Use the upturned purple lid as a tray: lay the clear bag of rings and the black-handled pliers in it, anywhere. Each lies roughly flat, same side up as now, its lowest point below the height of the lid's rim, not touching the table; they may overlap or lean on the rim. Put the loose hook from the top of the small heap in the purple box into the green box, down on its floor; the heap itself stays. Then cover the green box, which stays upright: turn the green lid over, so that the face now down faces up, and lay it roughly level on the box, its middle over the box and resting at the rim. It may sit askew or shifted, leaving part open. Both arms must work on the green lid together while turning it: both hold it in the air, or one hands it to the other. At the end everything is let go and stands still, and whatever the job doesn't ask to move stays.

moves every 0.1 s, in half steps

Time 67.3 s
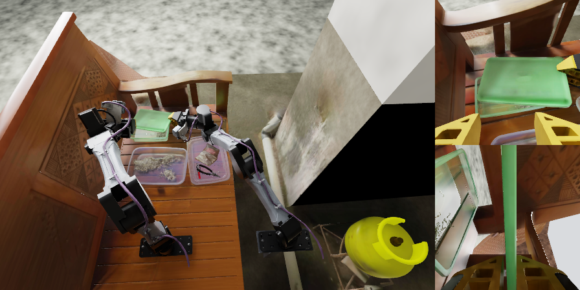C557 R444711423402504521497400506005 L414676393511551585599499488037

R505578515484506492495 L499504502
R504574512484506492495 L499504502
R505558510485504493495 L499504502
R505532508491504496495 L497504501
R504504505 L497504501
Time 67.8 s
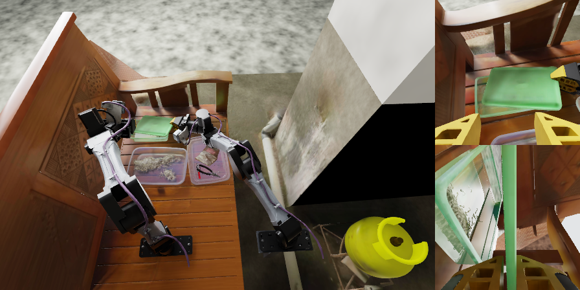C557 R445722424403510523493401513005 L414676393511551585599498488037

R502490504 L498504499
R502488501
R500488500
R500488500
R500488500
R500488500
R498488499
R500490500
R500490500
R494492501504502505495
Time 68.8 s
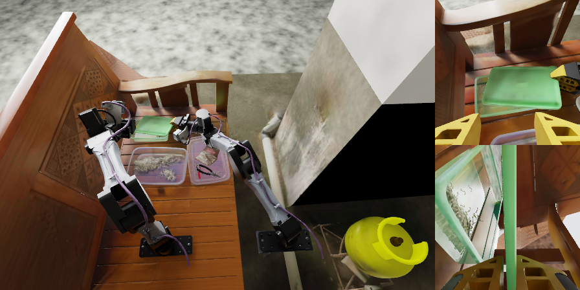C557 R445722424403510523493401514005 L414677393511551585599498488037

R484496502504504505495
R488502504504504505495
R489514502
R492538497
R492554495
